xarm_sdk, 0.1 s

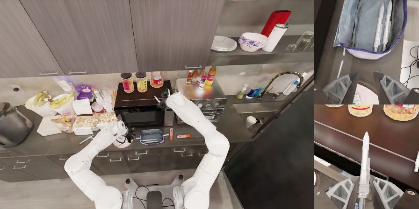R 612 -88 362, 62 33 -71, 48 -88 1, 13. L 489 143 82, 19 -39 -90, -98 -17 -14, 21. Camera -96 -18 1129, 67 -4 -74, -6 -100 -1
right.set_servo_cartesian([612.1, -88.0, 361.6, 179.4, -44.6, 28.8])
right.set_gripper_position(142)
left.set_servo_cartesian([489.5, 142.8, 82.2, -171.3, -24.4, -84.0])
left.set_gripper_position(235)

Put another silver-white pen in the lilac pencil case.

right.set_servo_cartesian([553.4, -75.2, 337.7, 179.8, -44.8, 40.4])
right.set_gripper_position(0)
left.set_servo_cartesian([495.3, 207.1, 84.2, -169.9, -22.0, -80.0])
left.set_gripper_position(278)
